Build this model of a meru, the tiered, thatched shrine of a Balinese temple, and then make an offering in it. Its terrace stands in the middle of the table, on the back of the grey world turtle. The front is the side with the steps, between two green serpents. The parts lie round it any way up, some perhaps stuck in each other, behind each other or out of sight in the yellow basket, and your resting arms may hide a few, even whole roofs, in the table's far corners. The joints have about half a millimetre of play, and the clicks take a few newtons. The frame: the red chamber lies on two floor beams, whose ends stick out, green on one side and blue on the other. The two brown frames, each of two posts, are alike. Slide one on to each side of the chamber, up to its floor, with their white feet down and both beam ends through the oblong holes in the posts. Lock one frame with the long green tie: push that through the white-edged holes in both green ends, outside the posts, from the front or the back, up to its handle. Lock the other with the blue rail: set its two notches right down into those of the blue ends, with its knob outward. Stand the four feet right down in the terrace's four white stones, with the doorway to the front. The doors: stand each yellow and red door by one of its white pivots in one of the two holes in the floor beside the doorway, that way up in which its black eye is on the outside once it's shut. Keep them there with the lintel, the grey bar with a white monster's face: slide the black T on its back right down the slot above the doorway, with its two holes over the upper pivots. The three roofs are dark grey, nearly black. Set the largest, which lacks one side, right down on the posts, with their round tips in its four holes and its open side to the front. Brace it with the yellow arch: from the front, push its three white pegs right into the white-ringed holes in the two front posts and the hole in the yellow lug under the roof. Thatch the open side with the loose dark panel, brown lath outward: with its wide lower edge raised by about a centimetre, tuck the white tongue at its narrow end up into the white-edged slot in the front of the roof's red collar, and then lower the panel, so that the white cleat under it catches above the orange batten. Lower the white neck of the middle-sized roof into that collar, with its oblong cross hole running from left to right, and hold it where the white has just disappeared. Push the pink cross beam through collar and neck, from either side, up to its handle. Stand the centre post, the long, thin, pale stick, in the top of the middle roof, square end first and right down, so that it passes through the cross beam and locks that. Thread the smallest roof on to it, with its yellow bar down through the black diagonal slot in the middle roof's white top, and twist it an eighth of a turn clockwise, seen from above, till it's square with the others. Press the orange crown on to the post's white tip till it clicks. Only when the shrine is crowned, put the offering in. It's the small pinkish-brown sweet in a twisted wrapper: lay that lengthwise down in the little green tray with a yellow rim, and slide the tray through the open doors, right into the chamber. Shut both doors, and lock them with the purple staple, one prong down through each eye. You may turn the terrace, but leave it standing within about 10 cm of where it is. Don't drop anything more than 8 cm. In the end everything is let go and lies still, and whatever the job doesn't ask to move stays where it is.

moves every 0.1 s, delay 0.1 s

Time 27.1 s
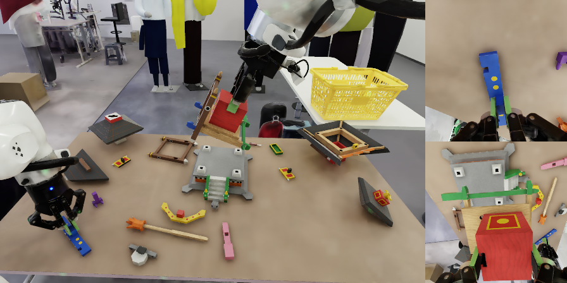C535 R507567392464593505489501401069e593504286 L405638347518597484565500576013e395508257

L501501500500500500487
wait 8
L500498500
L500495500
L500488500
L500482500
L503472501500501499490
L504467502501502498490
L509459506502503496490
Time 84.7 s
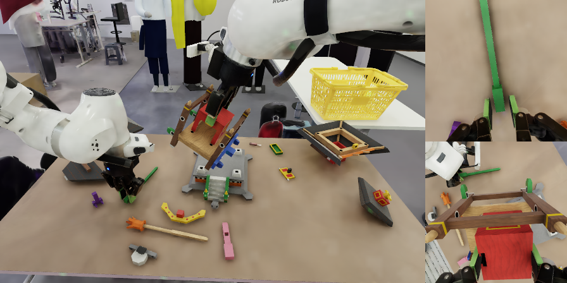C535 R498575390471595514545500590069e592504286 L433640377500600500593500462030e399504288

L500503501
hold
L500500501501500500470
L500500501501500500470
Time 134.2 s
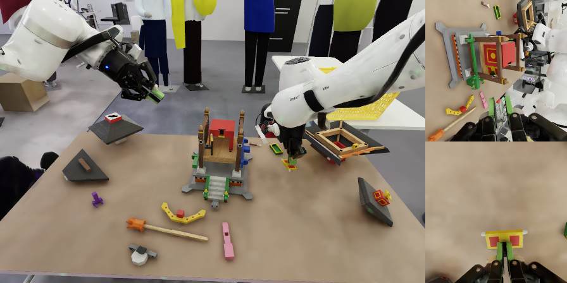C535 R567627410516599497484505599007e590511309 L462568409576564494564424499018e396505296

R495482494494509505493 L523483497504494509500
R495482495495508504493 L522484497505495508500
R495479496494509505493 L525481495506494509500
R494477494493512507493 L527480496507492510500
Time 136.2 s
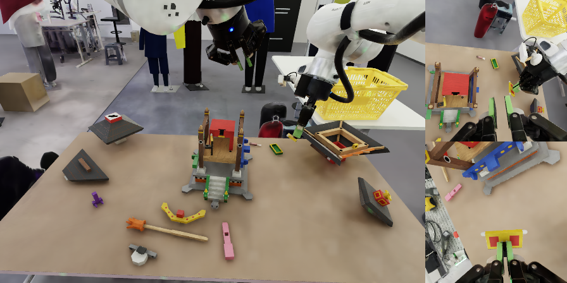C535 R562595403467588465540547579007e596510310 L520540394536572559589454501018e404504282

R494479495494509506493 L530499493513495501500
R495482495495507505493 L528501491511496500500
R496480495495508505493 L529502491511496500500
R494478494495510506493 L529504494513496499500
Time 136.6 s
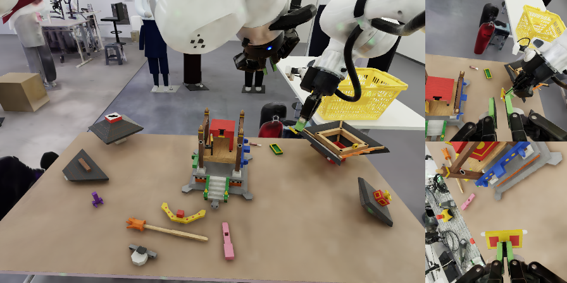C535 R560589402457583464546555570007e598510309 L531541391532562572589455499018e409505285

R495480494495508506493 L528505493511496499500
R497479493494509506493 L526506494512496498500
R493476493493511507493 L527504495513497498500
R493471493493513508493 L526507494511498498500
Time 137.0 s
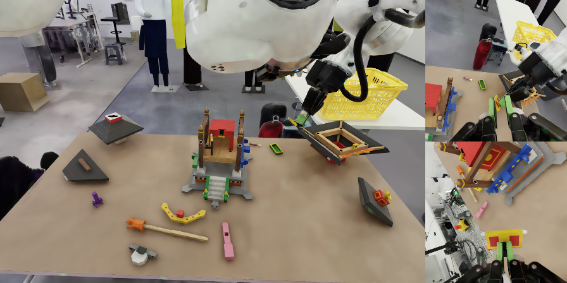C535 R559582401444575465551565557007e600509307 L543544388529547583589454495018e414506289

R495471492493514508493 L516505497507498499500
R494474492493513508493 L505497502504499499500
R493475493493512508493 L502498499
R494474493493512508493
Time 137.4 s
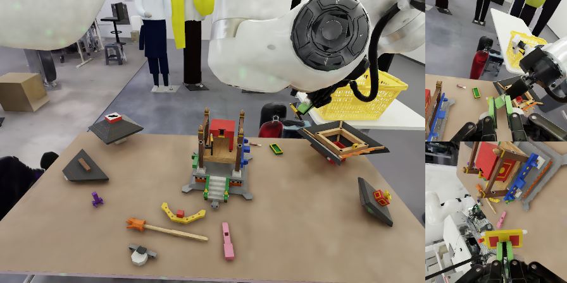C535 R557572399430565470554575538007e602507301 L547545387528542586588453494018e417507293

R494472492493512508493
R494473492493512507493
R494477493494510506493
R495482495496508505493
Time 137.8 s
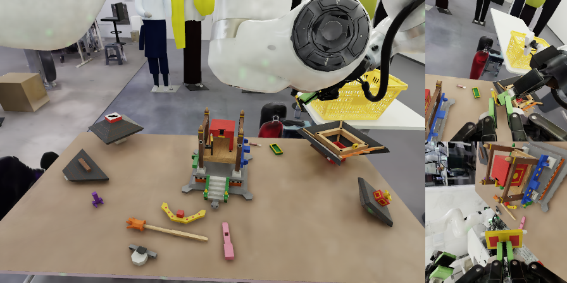C535 R556563397420556477552583521007e604505296 L547545387528542586588453494018e417507293

R496489496498504504493
R497489496499503503493
R496489496498504503493
R497487495498504503493
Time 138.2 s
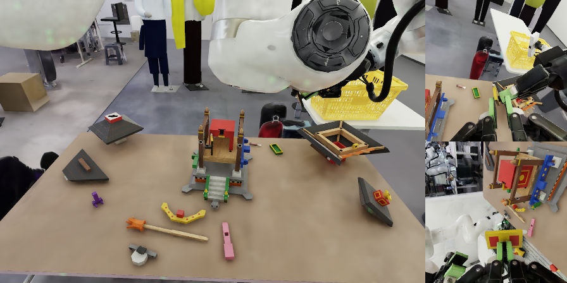C535 R555561397417552480550585515007e605505293 L547545387528542586588453494018e417507293

R497488495498504503493
R497490497499503502493
R497490496499503503493
R496489495498503503493
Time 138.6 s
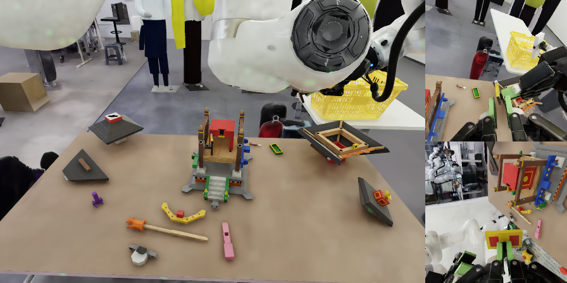C535 R555557396414549484548587509007e605504290 L547545387528542586588453494018e417507293

R497491496
R497494497
R497495498
R497496498
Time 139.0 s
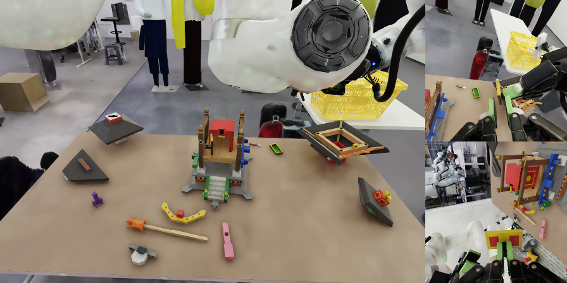C535 R555556396413548485547588507007e606504288 L547545387528542586588453494018e417507293

R497496498
R499496498
R500497498
hold
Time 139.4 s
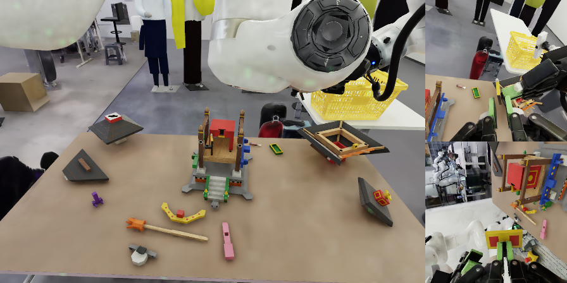C535 R554555395413547485547588507007e606504288 L547545387528542586588453494018e417507293

hold
hold
L501502504500501500500
L502504508
L504506513499502500500
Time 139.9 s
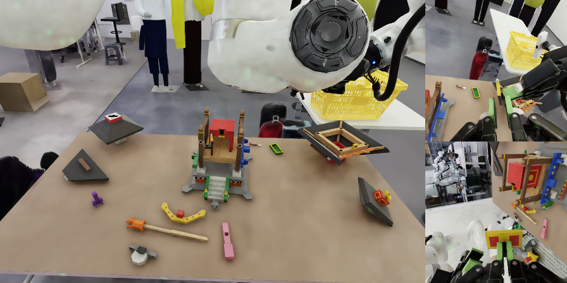C535 R554555395413547485547588507007e606504288 L547545388529542586588453493018e417507294

L506507514
L505505512
L504503508500501500500
L504502506
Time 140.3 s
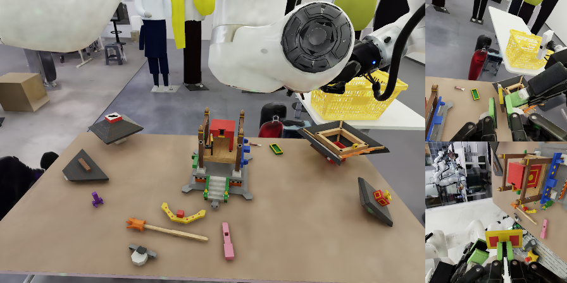C535 R554555395413547485547588507007e606504288 L548548393530542585588453492018e419508297

L503502507
L504504508
L504503507
L503502506
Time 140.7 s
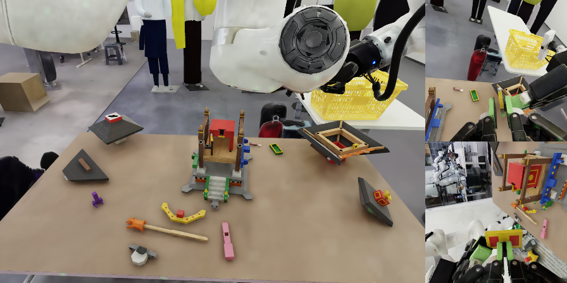C535 R554555395413547485547588507007e606504288 L549549396531542585588453492018e420509299

L503501504
L502500502
hold
L501500501500500501483
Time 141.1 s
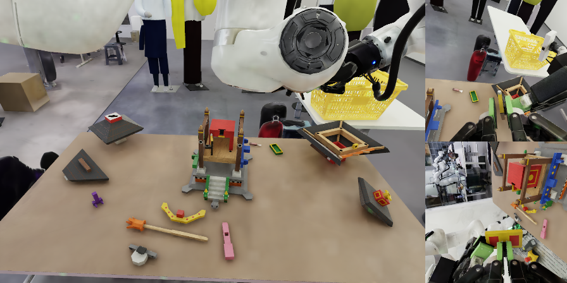C535 R554555395413547485547588507007e606504288 L550549396531542585588453492018e420509300

L501500501500500501483
L501500501500500500485
L500501500500500500494
L500501500500500500495
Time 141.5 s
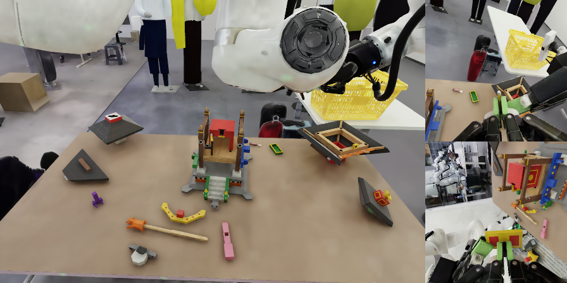C535 R554555395413547485547588507007e606504288 L550549397531542585588453491006e420509300

L500501500500500500495
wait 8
R499500500500500500514
R499500500500500500505
R499500500500500500505
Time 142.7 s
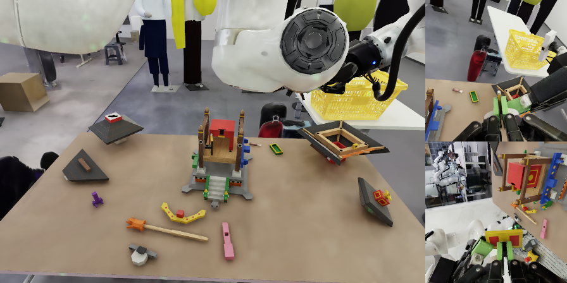C535 R554555395413547485547588507017e606504288 L550550397531543585588454492006e420509300

L501497500
L501498499
L501498499
hold
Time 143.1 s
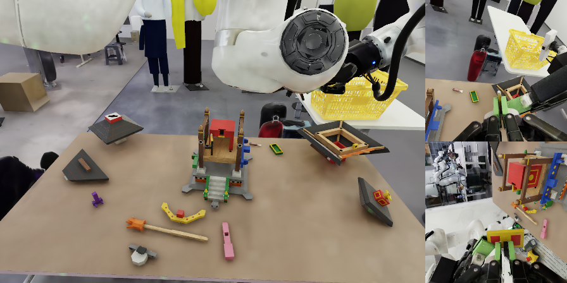C535 R554555395413547485547588507012e606504288 L550549396531542585588453491006e420509300

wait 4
R504499501
R507497502
R512494502
R514494501
R513495502
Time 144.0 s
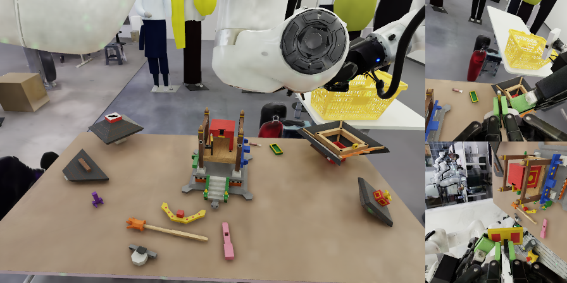C535 R558553396413547486546588507012e606504288 L550549396531542585588453491006e420509300

R510496501
R506498501
R506498501
R507498501
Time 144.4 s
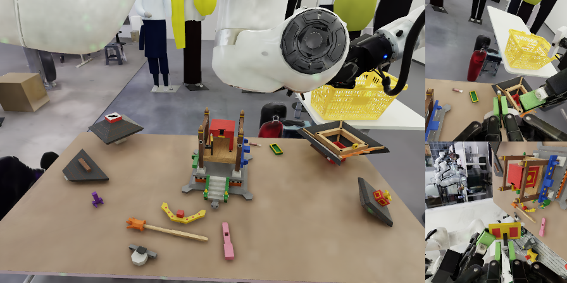C535 R560552396413547485546588507012e606504289 L550549396531542585588453491006e420509300

R509497501
R508497500
R505498500
hold
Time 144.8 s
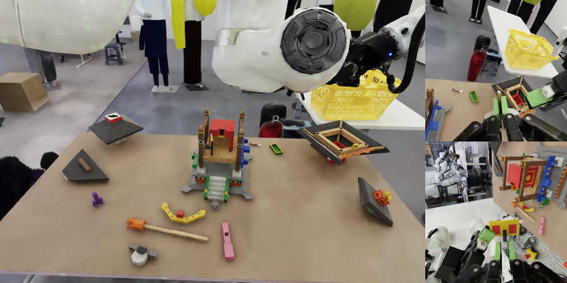C535 R563550397413547485546588507012e607504289 L550549396531542585588453491006e420509300

hold
hold
L494502497500501502495
L488505494501502503495
L478510489501503505495
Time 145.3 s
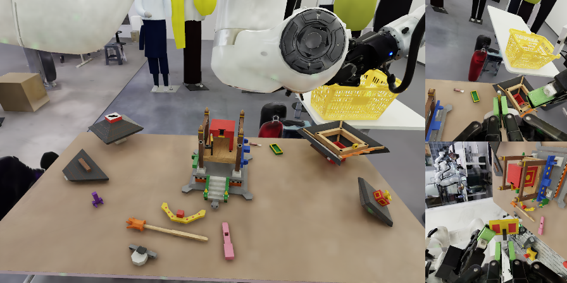C535 R563550397413547485547588507012e607504290 L548550395531543585589456490006e419509297

L472514486501504506495
L475512488500503505495
L476512489500504504495
L475515489500505505495
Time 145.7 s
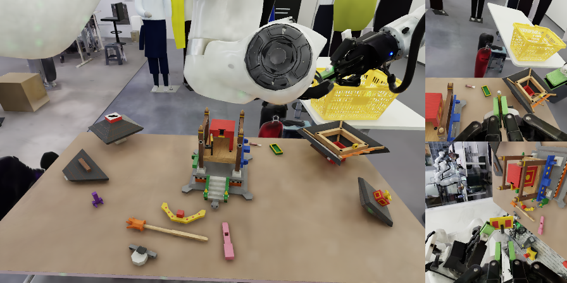C535 R563550397413547485547588507012e607504290 L538555390531544584592463485006e413506288

L472518488500505505495
L471517488500506505495
L473518487499507505495
L473518490498506505495
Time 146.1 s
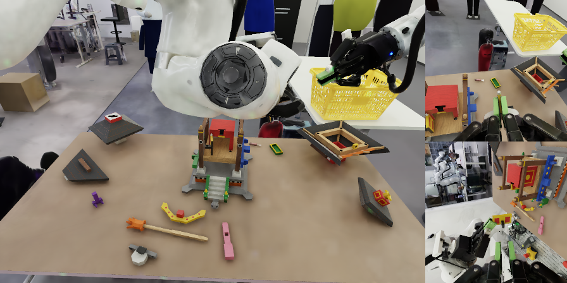C535 R563550397413547485547588507012e607504290 L528561386534546582593470478006e408505281

L473517492499506504495
L473518492499506504495
L475517494498505503495
L476517500498503504495
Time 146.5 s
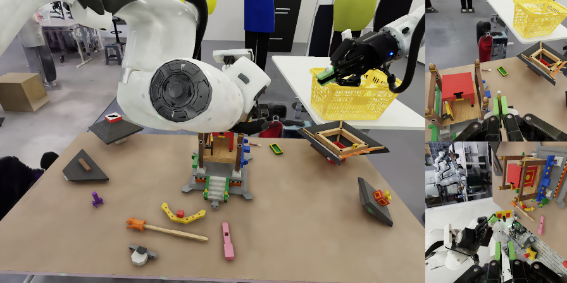C535 R563550397413547485547588507012e607504290 L515569383537551578593476471006e402504274

L477520504499503505495
L477523505499503505495
L486523511500502506495
L494525517500501507495
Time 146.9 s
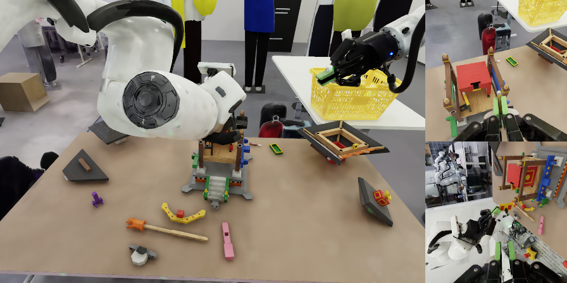C535 R563550397413547485547588507012e607504290 L507578385535555576593484468006e402504274

L499526519500500507495
L503520517501500506495
L506513512502500505495
L508512508501501504495
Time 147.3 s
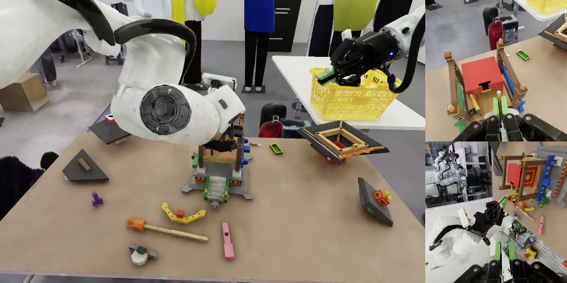C535 R563550397413547485547588507012e607504290 L507587392530557577595494468006e405504282

L506511509501501503495
L504508508
L504506506501500501495
L503504503
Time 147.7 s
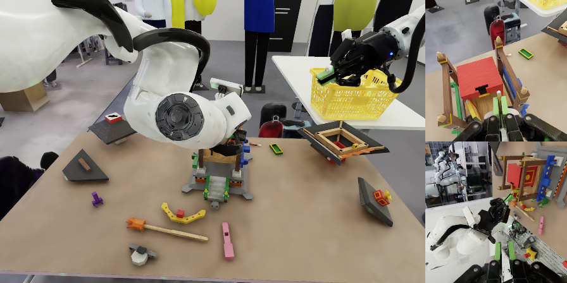C535 R563550397413547485547588507012e607504290 L509591395528557577595497467006e408505287

L503504503500500501495
L504504503501500502495
L504506504
L505506504501501502495
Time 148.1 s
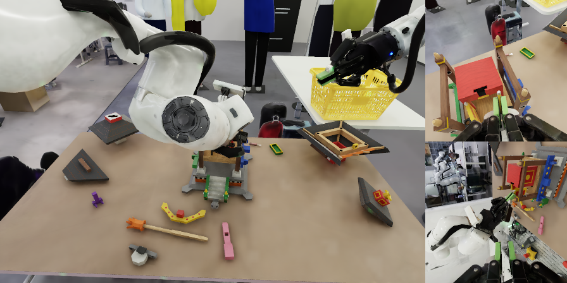C535 R563550397413547485547588507012e607504290 L509592396527558577595499468006e409505289

L503503503
L502501501
hold
hold
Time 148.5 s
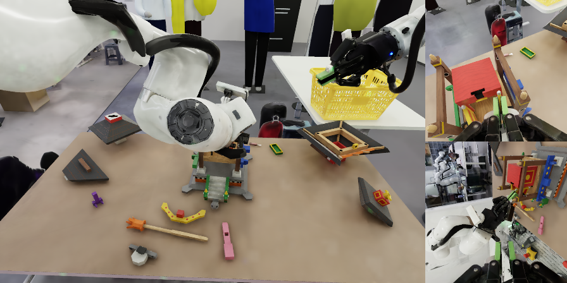C535 R563550397413547485547588507012e607504290 L510593397527558577594501467006e410505290

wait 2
L500502501
L500503501
L500504502
L501503503500499499495
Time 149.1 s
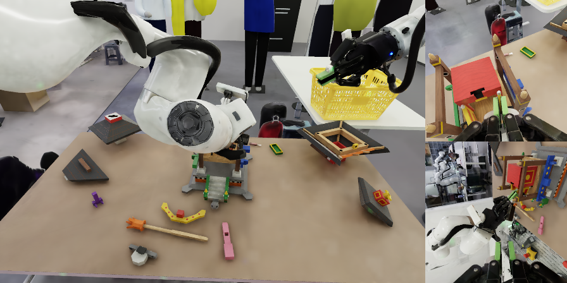C535 R563550397413547485547588507012e607504290 L510594397527558577594501467006e410506291

L501503503
L501504502
L501504501
L500504501
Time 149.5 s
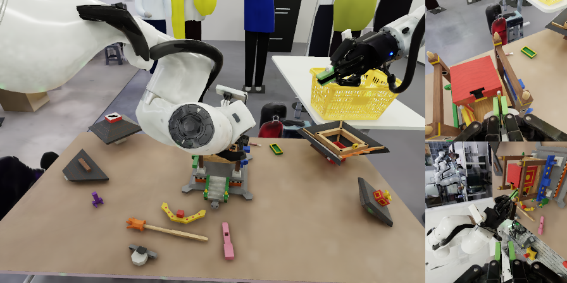C535 R563550397413547485547588507012e607504290 L510596398526557578595500468006e410506292

L501504501
L501504500
L500504500
L500502500
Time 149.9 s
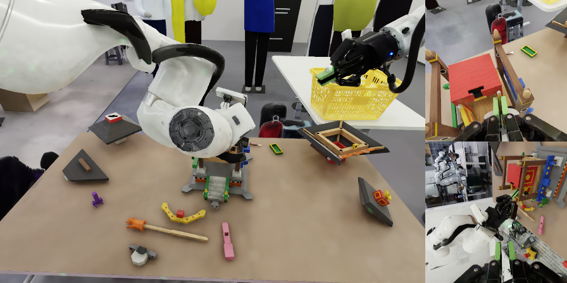C535 R563550397413547485547588507012e607504290 L510597398526557578595500468006e411506293

hold
hold
hold
hold
L500501500500500500514
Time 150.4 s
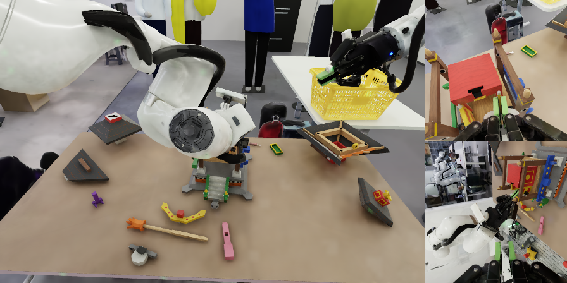C535 R563550397413547485547588507012e607504290 L510597398526557578595500468006e411506293

L500501500500500500509
L500501500500500500508
hold
hold
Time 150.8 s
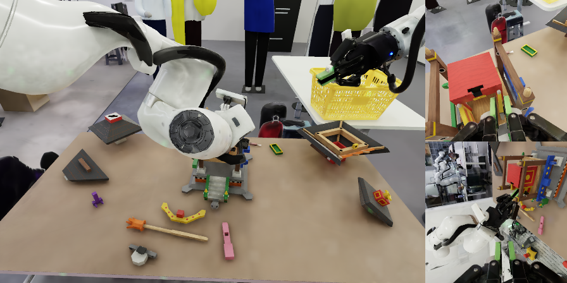C535 R563550397413547485547588507012e607504290 L510597398526557578595500468014e411506293

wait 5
L499498498
L498497496
L496492488
L494488482
L494488484
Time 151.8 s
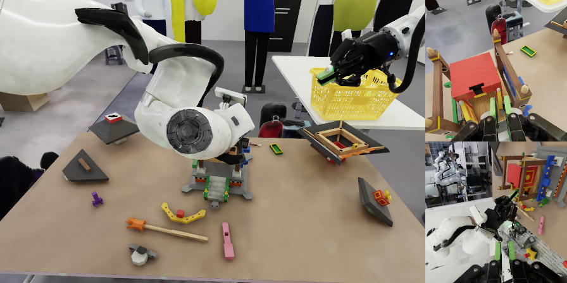C535 R563550397413547485547588507012e607504290 L509594394527557578595500468014e409505290

L495493489
L499500496
hold
hold
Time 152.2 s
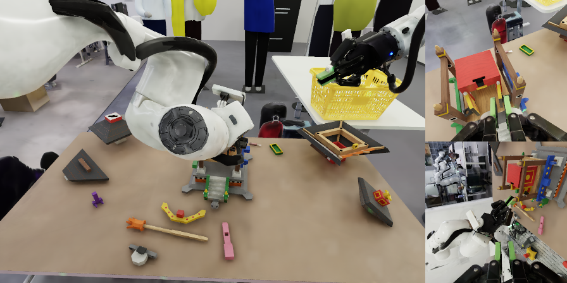C535 R563550397413547485547588507012e607504290 L508592391526557578595500468014e408505285

hold
hold
L497502497498498499514
L494504494497496499514
L487508487495491498512
